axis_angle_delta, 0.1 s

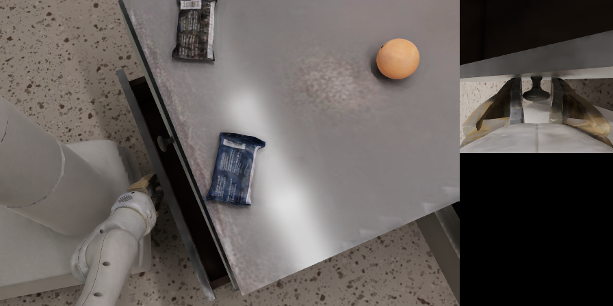R 208 -19 -414, 35 63 -69, 16 -77 -62, 32. Camera 329 -299 625, 6 30 -95, 98 -19 0

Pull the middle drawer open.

position: -3.2 -0.7 0.0; rotation: -0.40 0.83 0.40 1.2; gripper: 0.0
